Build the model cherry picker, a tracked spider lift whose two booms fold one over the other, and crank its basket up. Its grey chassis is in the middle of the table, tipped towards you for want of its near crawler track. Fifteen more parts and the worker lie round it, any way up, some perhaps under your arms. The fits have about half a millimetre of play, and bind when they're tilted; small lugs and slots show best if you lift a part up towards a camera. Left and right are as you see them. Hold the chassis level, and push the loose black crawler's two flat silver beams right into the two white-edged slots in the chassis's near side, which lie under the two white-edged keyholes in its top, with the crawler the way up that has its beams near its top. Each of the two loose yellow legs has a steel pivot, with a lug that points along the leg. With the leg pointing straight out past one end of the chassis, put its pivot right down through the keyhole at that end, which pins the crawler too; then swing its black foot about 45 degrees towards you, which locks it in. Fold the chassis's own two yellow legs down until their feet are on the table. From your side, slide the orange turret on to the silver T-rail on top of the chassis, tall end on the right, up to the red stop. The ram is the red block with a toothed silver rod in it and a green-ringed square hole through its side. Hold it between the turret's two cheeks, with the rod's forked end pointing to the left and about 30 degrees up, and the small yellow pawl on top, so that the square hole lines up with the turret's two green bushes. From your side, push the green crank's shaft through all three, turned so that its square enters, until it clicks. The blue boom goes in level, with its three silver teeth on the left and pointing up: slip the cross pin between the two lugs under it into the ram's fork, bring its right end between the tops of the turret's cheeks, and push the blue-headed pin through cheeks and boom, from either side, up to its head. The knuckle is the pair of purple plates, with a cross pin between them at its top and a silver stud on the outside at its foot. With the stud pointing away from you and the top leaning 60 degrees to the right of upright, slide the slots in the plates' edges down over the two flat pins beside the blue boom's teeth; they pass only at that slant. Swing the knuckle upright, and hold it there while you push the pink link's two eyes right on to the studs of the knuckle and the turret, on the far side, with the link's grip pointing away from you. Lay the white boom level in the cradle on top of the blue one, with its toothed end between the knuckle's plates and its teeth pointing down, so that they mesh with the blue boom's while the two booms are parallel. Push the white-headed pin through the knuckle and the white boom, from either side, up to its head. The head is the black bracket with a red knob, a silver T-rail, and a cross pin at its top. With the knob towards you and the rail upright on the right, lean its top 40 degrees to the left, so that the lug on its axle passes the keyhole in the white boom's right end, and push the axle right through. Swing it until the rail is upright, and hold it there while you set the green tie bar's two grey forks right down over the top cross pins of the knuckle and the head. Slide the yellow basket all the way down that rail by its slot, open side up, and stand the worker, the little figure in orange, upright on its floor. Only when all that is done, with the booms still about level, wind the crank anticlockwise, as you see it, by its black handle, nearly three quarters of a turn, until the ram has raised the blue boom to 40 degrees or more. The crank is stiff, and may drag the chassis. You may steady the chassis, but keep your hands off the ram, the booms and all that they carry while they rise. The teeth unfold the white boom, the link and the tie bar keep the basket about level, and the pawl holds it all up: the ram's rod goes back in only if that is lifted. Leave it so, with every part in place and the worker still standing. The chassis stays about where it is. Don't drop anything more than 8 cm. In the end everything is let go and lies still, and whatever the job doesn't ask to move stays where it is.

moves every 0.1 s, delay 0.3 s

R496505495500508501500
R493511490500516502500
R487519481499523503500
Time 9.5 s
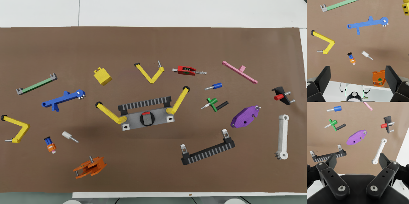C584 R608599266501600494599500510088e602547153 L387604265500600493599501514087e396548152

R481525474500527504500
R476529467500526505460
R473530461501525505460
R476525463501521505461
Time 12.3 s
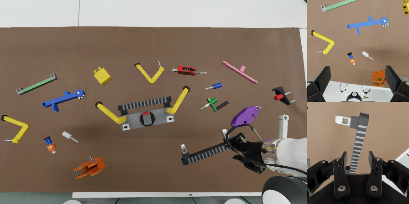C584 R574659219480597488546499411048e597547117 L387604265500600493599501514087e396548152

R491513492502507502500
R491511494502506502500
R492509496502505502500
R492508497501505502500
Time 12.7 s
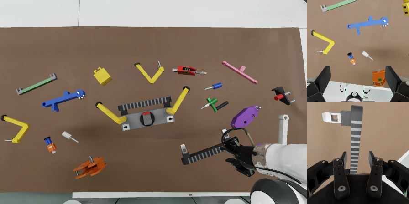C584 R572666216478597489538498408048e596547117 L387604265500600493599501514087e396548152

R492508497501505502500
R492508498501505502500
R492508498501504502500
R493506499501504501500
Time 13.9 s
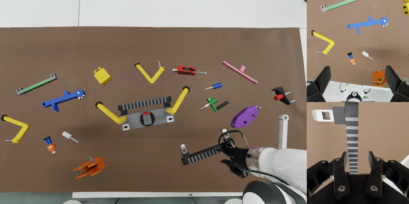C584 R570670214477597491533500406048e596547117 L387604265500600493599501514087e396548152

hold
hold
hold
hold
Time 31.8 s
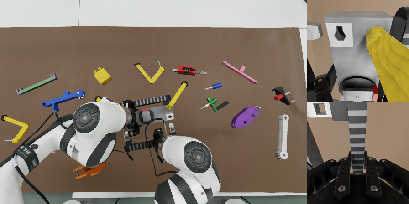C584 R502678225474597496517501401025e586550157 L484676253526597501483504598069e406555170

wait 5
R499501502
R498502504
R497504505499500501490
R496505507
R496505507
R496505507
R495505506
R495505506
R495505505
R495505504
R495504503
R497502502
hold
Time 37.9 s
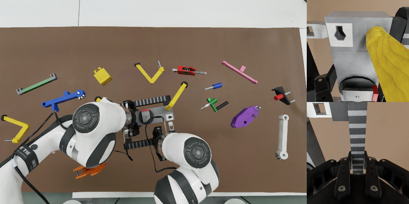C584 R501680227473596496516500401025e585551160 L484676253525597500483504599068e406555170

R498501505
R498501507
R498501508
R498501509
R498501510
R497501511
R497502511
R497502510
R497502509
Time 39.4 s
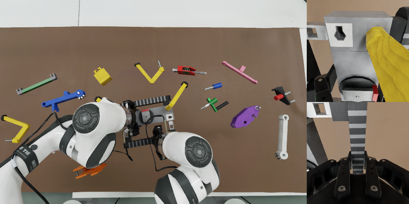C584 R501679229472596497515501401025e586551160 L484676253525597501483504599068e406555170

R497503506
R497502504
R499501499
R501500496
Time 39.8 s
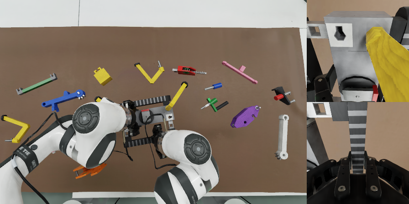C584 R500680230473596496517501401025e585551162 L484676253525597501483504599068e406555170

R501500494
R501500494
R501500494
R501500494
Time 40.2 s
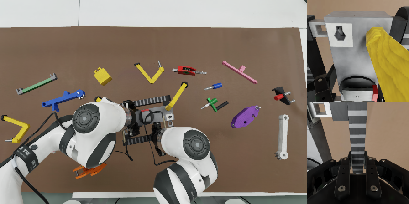C584 R500680232472596496516501401025e585552164 L484676253525597501483504599068e406555170

R501500495
R501500495
R501500495
R502499498
R502498501500498500490
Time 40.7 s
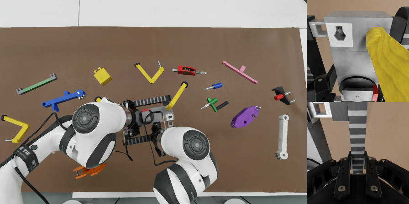C584 R500680231472596496516500401025e585552164 L484676253525597501483504598068e406555170

R502498504502499502490
R502498507504500503490
R501496509503502504490
R501495511503504504490
R501494514502504503490
R500493516500504503490
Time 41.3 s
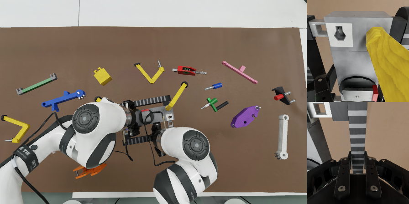C584 R500680231472596496515501401025e585552164 L484676253525597501483504598068e406555170

R501493518500502502490
R501492521499500501490
R501493524501499501490
R501494528503498501490
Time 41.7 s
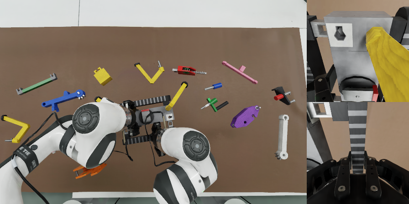C584 R500680232472596497514501401025e585552164 L484676253525597501483504598068e406555170

R499496530505499502490
R498497531506501502490
R497496531505503503490
R496496531504504504490
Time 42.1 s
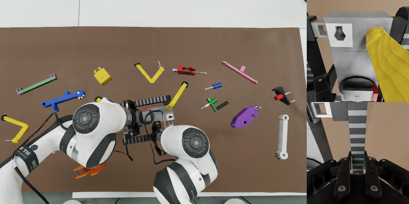C584 R500679233473596495516500401025e585552164 L484676253526597501483504598068e406555170

R496495532502503504490
R497495532501502503490
R497495530501501503490
R498495527
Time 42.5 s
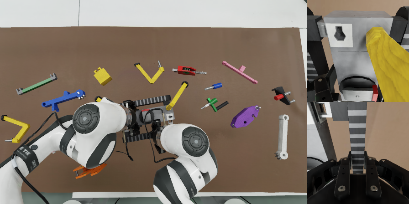C584 R500679235473596497515501401025e585553166 L484676253526597501483504598068e406555170

R499496523
R499496521
R500496520
R500496518
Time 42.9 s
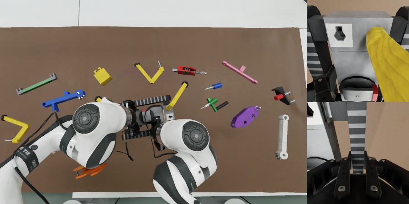C584 R499679238472596497514500401025e585554167 L484676253526597501483504598068e406555170

R500496516 L499501499
R500496513 L499502498
R501497512 L500502496
R501497511 L501502496
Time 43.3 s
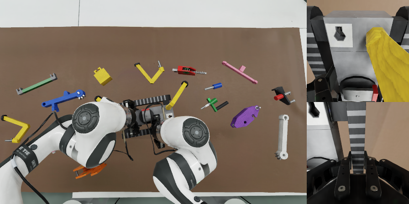C584 R499679240471596496515501401025e585554169 L484676254526597501483503598068e406555170

R501497511 L501502496
R501498508 L501502496
R501499505 L501502496
R501501502501500500490 L501502495
R501502499 L501501495500500500490
R501503498 L502501495
R502504497 L502502495
R502504496 L502503494
R502505496 L503503494
R502505496 L503504493
R502505496 L503504494
R502505496 L503503494
R502505496 L503503494
R502505496 L503503494
R502504496 L503502494
R503503496 L503501494
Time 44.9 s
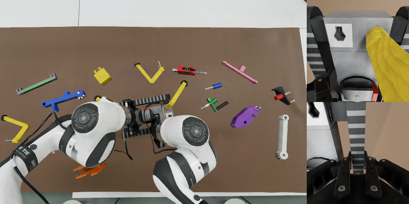C584 R499679240471596496515501401025e585554169 L484676254526597502482503598068e406555170

R503502497 L504500495
R503502497 L504500496
R503502498 L504499496
R503502498 L504499496
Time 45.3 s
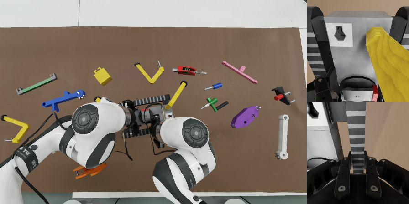C584 R498680239471596497515502401025e585554169 L484677253526597502482503598068e406555170

R501501499 L502499497
R500500500 L500499497
R500500500500500500514 L500499497500500500514
L500499497500500500514
L500499497500500500514
R500500499500500500496 L499499497500500500510
R501500499499499500490 L495505497
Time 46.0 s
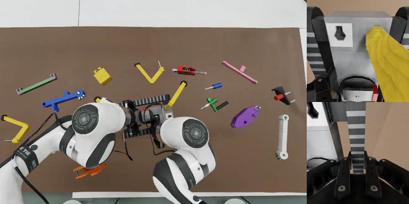C584 R498680239471596497515502401030e585554169 L484677253526597502482503598073e406554169

R501500499499499500490 L493510496498498501500
L493511496497498501500
L494510497
L497506499
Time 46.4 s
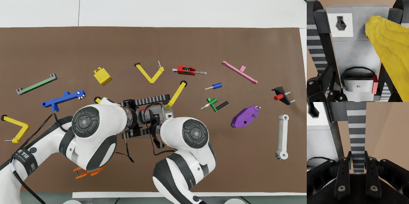C584 R498680240471596498515502401029e585554169 L485674253526597504484501599083e407554168

L500504501
L503502501
L503501501
L504501501
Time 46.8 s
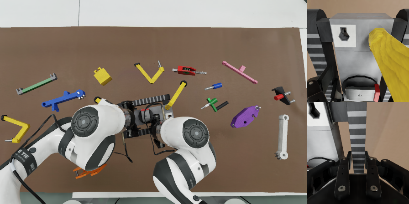C584 R499680240471596498516502401029e585554169 L483676252525597502482502598083e407554168

L503501501
R502490500 L501491501
R504481500 L498481501
R509465500 L494467501
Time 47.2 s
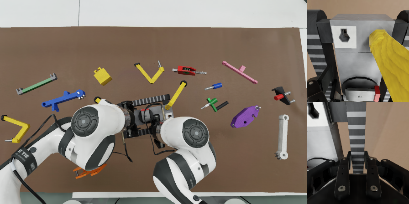C584 R499680239471596497516502401029e585554169 L483676252525597502482503598083e407554168

R513452499501501500500 L489455500
R525440501505498498500 L480439499509503504500
R536434501509495496500 L473429498516504508500
R548435501510494496500 L462426494520503511500
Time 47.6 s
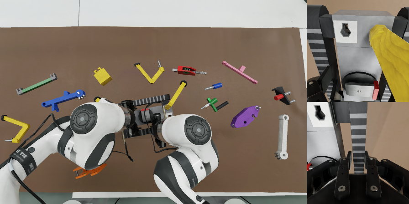C584 R501674241471596496517500401029e586553165 L484672253526596500480505598083e407553165

R557439501510496496500 L451428489522502514500
R565446501509498496500 L437437485521499514500
R568450501508500497500 L426445484519497514500
R549467498506501498500 L440465485514498510460
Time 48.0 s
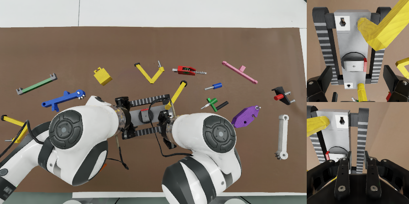C584 R511655244475597501523507403029e589548151 L479652255521597514482490598083e408549149

R541474497505502499500 L445476486511497508460
R536479497504503500500 L450483487508497506461
R539478498503503501500 L449484489507496506478
R533482498503503501500 L458487491506497505494
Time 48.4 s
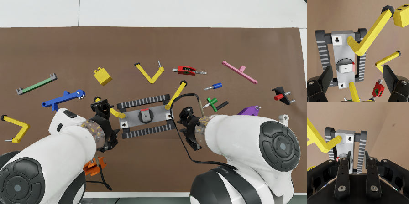C584 R527642246478597507525513404029e591546137 L464637252511595529480473594065e410548128

R535480498503503501500 L456487489506497505500
R536478498503504501500 L453487488506496505500
R540476499503504502500 L447486487506495505500
R533480498503503502500 L454488488505496504500
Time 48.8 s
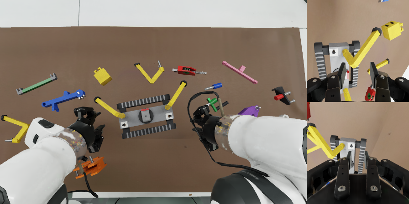C584 R537636247479597510523515404029e593546131 L453633251506594534476468592043e411550118

R534480498503503502500 L452489487505495504500
R535480498502504502500 L450491487505494504500
R539479499502504503500 L446491486505493504500
R532482499502504503500 L454493487504495504500
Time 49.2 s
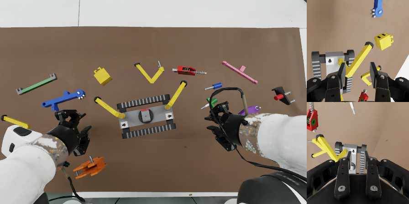C584 R548629249479597512521517404029e594546127 L442630250503592538471464589043e411551111

R533482500502503503500 L453494486504495504500
R534481501501503504500 L451495486503494504500
R538479502501503504500 L446496486503493503500
R531481503501503504500 L454496487503494503500
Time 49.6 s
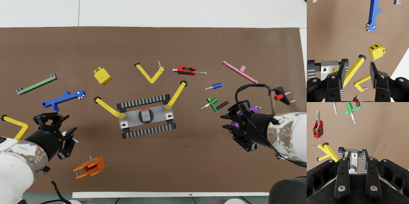C584 R559624250478597514519518403029e595546124 L431628249499591541464462585043e412553106

R532483504499502505500 L453498487502494503500
R534486504497500505500 L452499486502493503500
R539486506496500506500 L447500485502492503500
R531490507497500506500 L455500486502494503500
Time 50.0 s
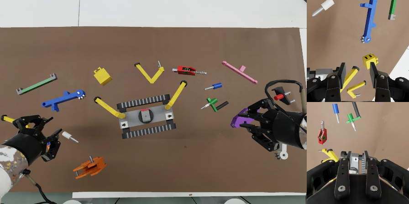C584 R570620251476596514517518403029e596546123 L419627247496591542457461581043e413555102

R521503509494498506500 L453501485501493503500
R511517510490495506500 L451502485500492503500
R507528511487494506500 L446504485500491502500
R504524514490495505500 L456503486500493503500
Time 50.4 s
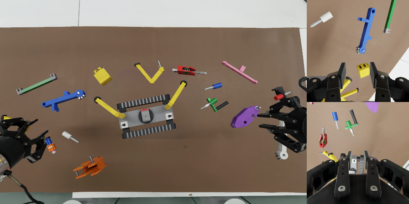C584 R581616250473596510517515403029e597546125 L407628246494591542450461577043e414556100

R502516514494498504500 L456505486499493503500
R500507512497500503500 L454506485498493503500
R498500507 L448508484498491502500
R498498505 L457507486498493503500
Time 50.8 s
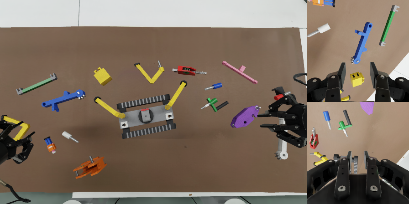C584 R583623251470595499523506403029e599545132 L396629245492591540442463572043e416557101

R498498504 L456510487497493502500
R499500504 L456514488495493502500
R500501503 L450518488494492501500
R500502503 L459515491495494502500
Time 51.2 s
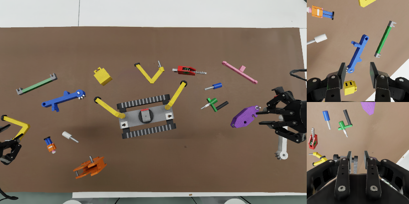C584 R583623252469595498523506403029e599545135 L384631242490592538434466567043e418556103

R500502502 L459519492494495501500
R500501502 L458521493493494500500
R500501501 L453524493492493499500
L461518496493495500500
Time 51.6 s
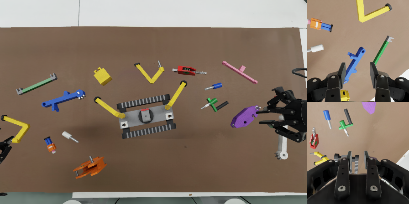C584 R583623253467595498522506403029e599545135 L374636239489594533427470562043e418555107

L463521497492496500500
L464525498491497500500
L460530496489496499500
L467524497491497500500
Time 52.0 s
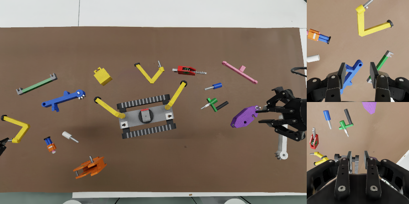C584 R583623253467595498522505403029e599545136 L364643237490596526421477557043e416552114

L470528498490498499500
L473532498489498499500
L473536497488498499500
L476530498489498500500
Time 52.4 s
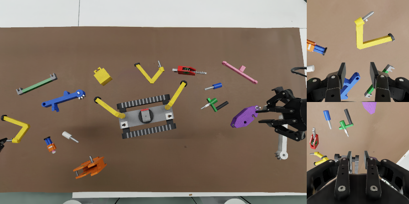C584 R583623253467595498522505403029e599545136 L356651236492598517418484555043e411549124

L481527500491499500500
L486524501492500501500
L489521500494500502500
L491518500495500502500
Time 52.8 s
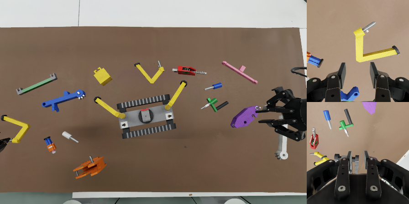C584 R583623253467595498522505403029e599545136 L351661235495600507417491555043e406547133

L491515500496500502500
L490512501497501503500
L490510501497501503500
L490510502498501503500
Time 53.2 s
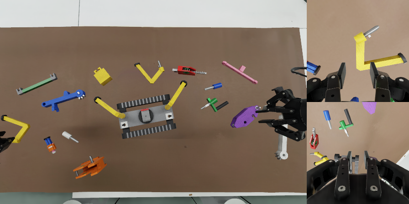C584 R583623253467595498522505403029e599545136 L350667235496600502416496555043e401547139

L490510502498501503500
L490510502498501503500
L490507503499501503500
L491504504500500503500
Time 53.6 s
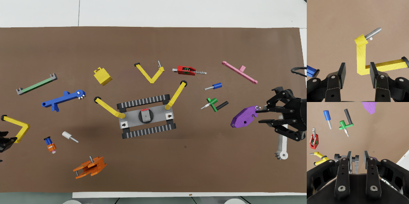C584 R583623253467595498522505403029e599545136 L350670234497600499416498555043e399547142

L491502504500501504500
L491501503500501504500
L492500503500501504500
L492500502501501503500
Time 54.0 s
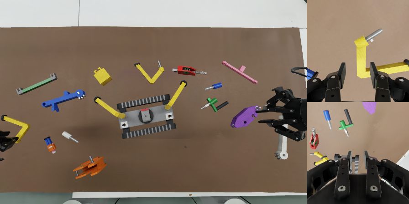C584 R583623253467595498522505403029e599545136 L350672235497600498416499555043e398547143

L493501502
L495501501
L497501500
hold
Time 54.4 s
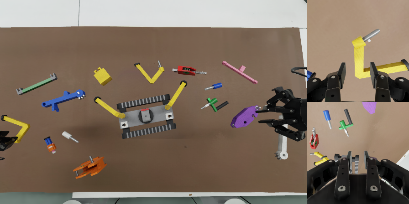C584 R583623253467595498522505403029e599545136 L348672235495600498417497555043e398547144

hold
hold
hold
L501509498
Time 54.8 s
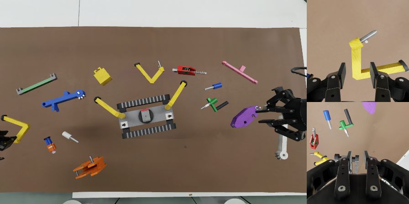C584 R583623253467595498522505403029e599545136 L347672235494600499417496555043e398547145

L501517497
L501520496
L501522495
L501521495
L500518496
L500515496
L501513496
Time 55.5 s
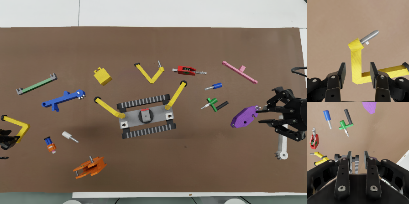C584 R583623253467595498522506403029e599545136 L347678235494600499417496556043e396547147

L501511496
L501511496
L501510496
L501508496
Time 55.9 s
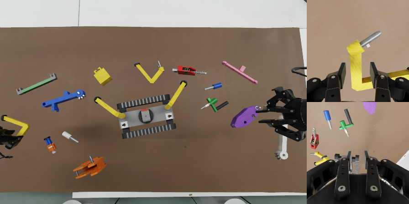C584 R583623253467595498522506403029e599545136 L347682235495600499418496556043e393548150

L501505496
L501503496
L501502495
L501502496
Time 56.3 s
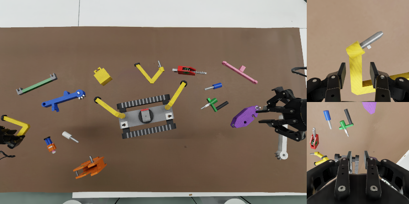C584 R583623253467595498522505403029e599545136 L347684235495600499418496556043e392548151

L501502496
L501501496
L501500497
L500499498
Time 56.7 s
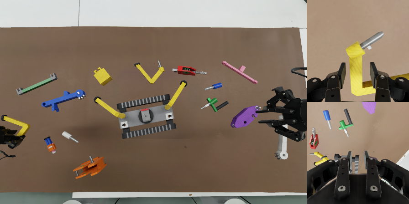C584 R583623253467595498522505403029e599545136 L347684235495600499417496556043e392548151

L500498498
L500498499
L500498499
L500498499
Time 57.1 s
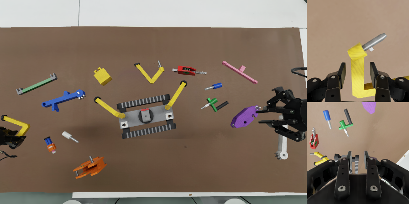C584 R583623253467595498522505403029e599545136 L347684235494600499417496555043e392548151

L500498499
L500498499
L500498499
L500498499
L500498499
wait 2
L501500499499499500460
L501501500499499500460
L501501500499500500460
L501501500499500500475
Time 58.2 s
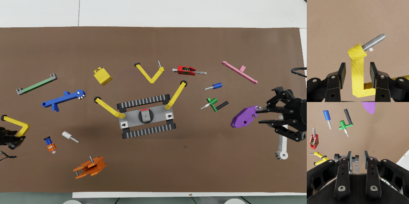C584 R583623253467595498522505403029e599545136 L347684234494600499417496555042e393548150

L500501500499500500480
L500501500499500500480
L500501500500500499480
hold
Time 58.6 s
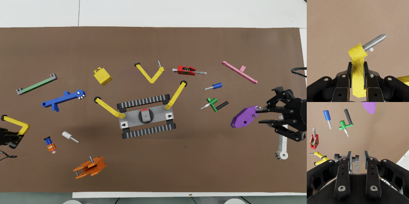C584 R583623253467595498522506403029e599545136 L347684234494600498417495555020e393548150

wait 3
L500498500
L500495500
L500487500
L500480500
L500468501
L500459502
L501465503
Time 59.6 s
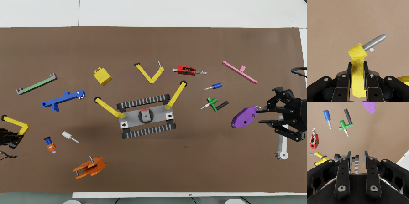C584 R583623253467595498522506403029e599545136 L347683234494600497416496555020e394548149

L501475502
L502486502
L503493503
L503496503
